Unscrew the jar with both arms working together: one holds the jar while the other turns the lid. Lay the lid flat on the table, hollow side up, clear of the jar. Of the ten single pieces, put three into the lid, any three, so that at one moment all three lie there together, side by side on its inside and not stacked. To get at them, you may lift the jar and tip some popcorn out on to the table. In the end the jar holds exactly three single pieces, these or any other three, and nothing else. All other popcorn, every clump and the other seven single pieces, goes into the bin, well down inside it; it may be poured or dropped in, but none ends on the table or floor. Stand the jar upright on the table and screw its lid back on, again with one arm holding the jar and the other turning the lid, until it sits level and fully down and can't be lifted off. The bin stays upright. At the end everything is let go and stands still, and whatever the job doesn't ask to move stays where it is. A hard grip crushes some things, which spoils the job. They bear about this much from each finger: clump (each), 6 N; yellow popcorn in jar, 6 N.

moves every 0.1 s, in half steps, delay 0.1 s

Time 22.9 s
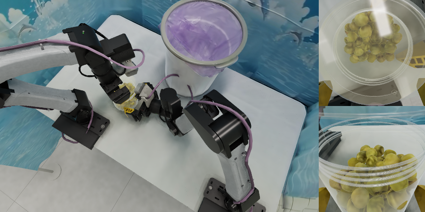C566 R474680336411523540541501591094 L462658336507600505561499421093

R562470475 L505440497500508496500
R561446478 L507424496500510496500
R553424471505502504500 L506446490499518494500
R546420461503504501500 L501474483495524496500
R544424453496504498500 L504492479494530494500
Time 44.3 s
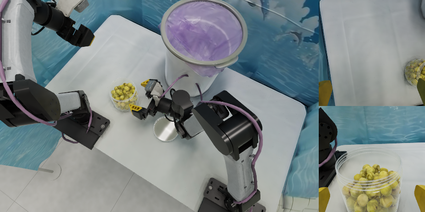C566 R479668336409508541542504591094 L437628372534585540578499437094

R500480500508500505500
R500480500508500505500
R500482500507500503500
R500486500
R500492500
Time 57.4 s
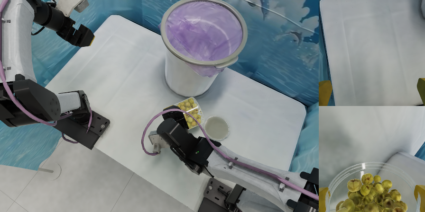C566 R515670311488570570462432562093 L437628372534585540578499437094

R510430501490498522490
R509420504486498527490
R505424501482496529490
R506432494478492529490
R517444490478496529490
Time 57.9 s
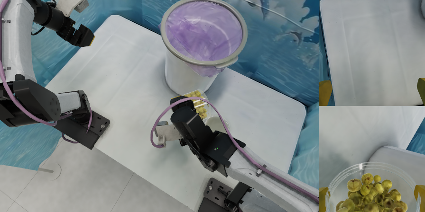C566 R519654313478569569476428565093 L437628372534585540578499437094

R529450485479500531490
R543466482482508525490
R553480480485514518490
R559492479487520513490
R565502480490524511490
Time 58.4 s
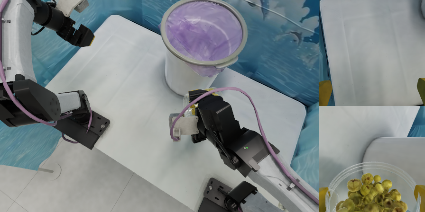C566 R530646312476569568490429569093 L437628372534585540578499437094

R571510479491526508490
R574520479490528506490
R576524478489528504490
R575522481489528504490
R574520479490528506490
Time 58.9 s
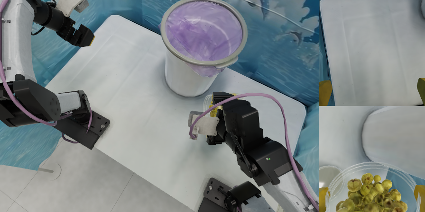C566 R546645310488569572506428569093 L437628372534585540578499437094

R572520480490528506490
R569520480490526506490
R568522481490524506490
R564532483490522503490
R558542484491520501490
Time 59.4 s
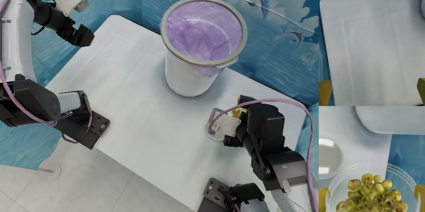C566 R563646308505569572523429566093 L437628372534585540578499437094

R532558488490510494490
R513560495491504493490
R501552502495500491490
R498528508
R495520512501500495490
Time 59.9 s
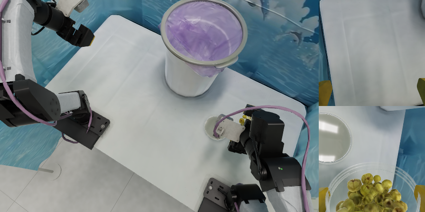C566 R568657305513573567524432569093 L437628372534585540578499437094

R494518513502500496490
R492526510500498496490
R495526508
R495522508501500497490
R495520508501500497490
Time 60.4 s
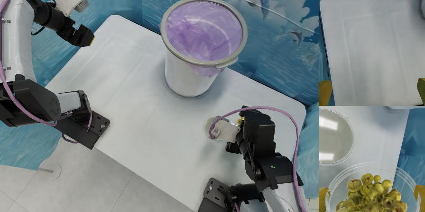C566 R568660306516572568520431569093 L437628372534585540578499437094

R492520507
R494518506499500498490
R494514506
R494508506
R496508505
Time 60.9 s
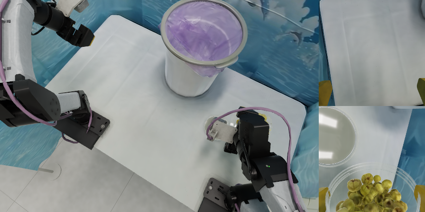C566 R568662306517571568518430569093 L437628372534585540578499437094

R496506505
R495508503
R495508503
R497508502
R496504500
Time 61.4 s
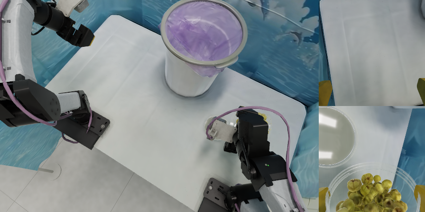C566 R568663306518572567518430569093 L437628372534585540578499437094

R496502500
hold
hold
hold
hold
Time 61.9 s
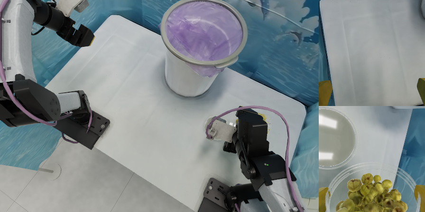C566 R567663306517572568519430569093 L437628372534585540578499437094

hold
hold
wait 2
R500516504497500490490
R498526508496500481490
R499534510494502478490
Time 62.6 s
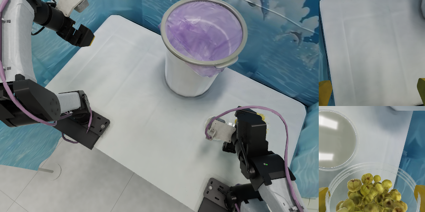C566 R566665307517573567516431571093 L437628372534585540578499437094

R506524510497506476490
R509510511502508476490
R509504511505508476490
R510502508504508479490
R513502506503508482490
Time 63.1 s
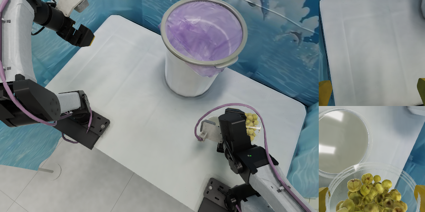C566 R564671308525573563506434575093 L437628372534585540578499437094

R509500504500508477490
R505498504498508469490
R507496503497508472490
R513484506502508480490
R516480507506510490490
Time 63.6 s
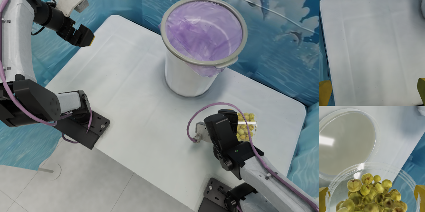C566 R563674308534572561497436577093 L437628372534585540578499437094

R515480505505508492490
R512482505505506492490
R510482506503504493490
R508484505503504493490
R505488504
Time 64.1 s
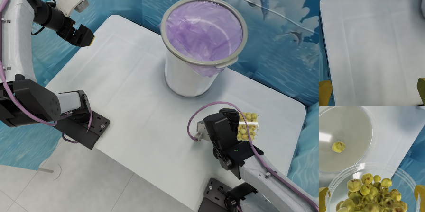C566 R564672309537569562498434575093 L437628372534585540578499437094

R504496500
R502502496
R501502497
hold
hold
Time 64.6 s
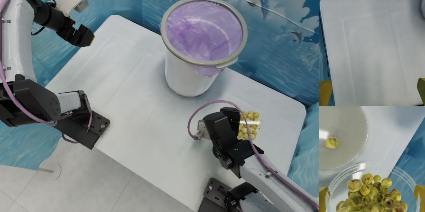C566 R565671308539568562497434575093 L437628372534585540578499437094

hold
hold
R494502501497500490490
R488502503492500479490
R490502503493500476490
R500500500497502483490
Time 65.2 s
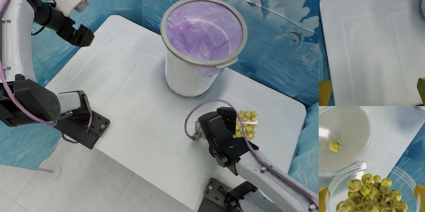C566 R562672309542568560491437577093 L437628372534585540578499437094

R511496496501506490490
R511496496501504495490
R508498498
R505500497
R505500497
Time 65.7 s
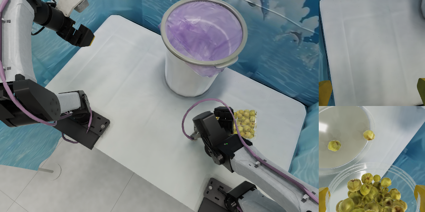C566 R563671309545566560490437577093 L437628372534585540578499437094

R503502498
hold
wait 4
R496504500497500488490
R491504501494500478490
R491504501494500478490
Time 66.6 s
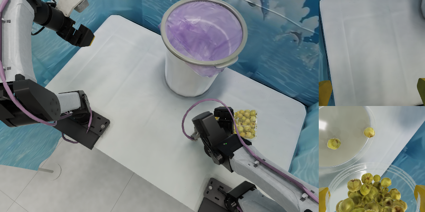C566 R562673309549565559486440578093 L437628372534585540578499437094

R498494504499502487490
R502490503503504493490
R502492503
R499494503
R499496503
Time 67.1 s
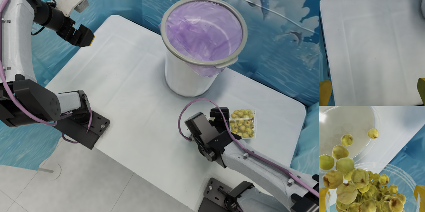C566 R562672309553562558483441579093 L437628372534585540578499437094

hold
hold
hold
hold
hold
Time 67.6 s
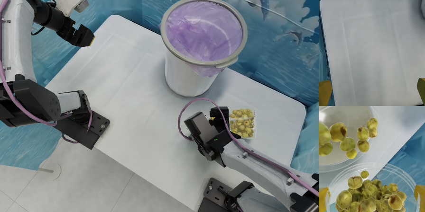C566 R562672309553562558483441579093 L437628372534585540578499437094

hold
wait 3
R502490499501500506490
R503480498502500511490
R505470497505500516490
R503466498504498519490
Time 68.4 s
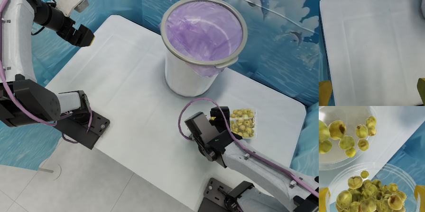C566 R562669309552562559485439577093 L437628372534585540578499437094

R507464496502498522490
R509466495499496526490
R510456494503494536490
R512446493505492544490
R509446492506490550490
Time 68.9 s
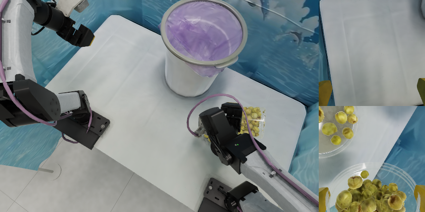C566 R566660309542566562499432573093 L437628372534585540578499437094

R504450495507488551490
R499460494507484554490
R495464496507482554490
R489462497510480557490
R485458502515478556490
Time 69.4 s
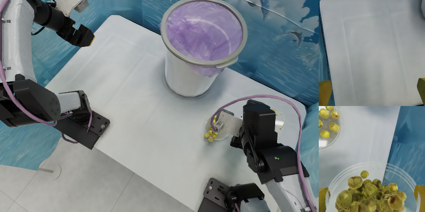C566 R573651306524572565524431568093 L437628372534585540578499437094

R480448505520478558490
R476438507523476558490
R465406519530474550490
R456378528535474540490
R449356535538474529490
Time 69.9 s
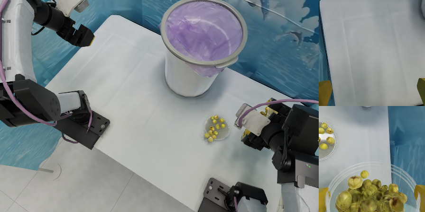C566 R576639307504568573544433560093 L437628372534585540578499437094

R452354536537478522490
R458362534533484520490
R461366532532486518490
R457368542531488517490
R455368550532488514490
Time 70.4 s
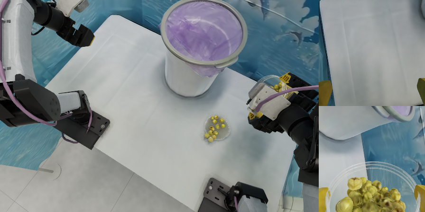C566 R571612313495554584546426550093 L437628372534585540578499437094

R454372564532490511490
R460376573533494508490
R462378585535496505490
R462376592539498503490
R465390593538498501490
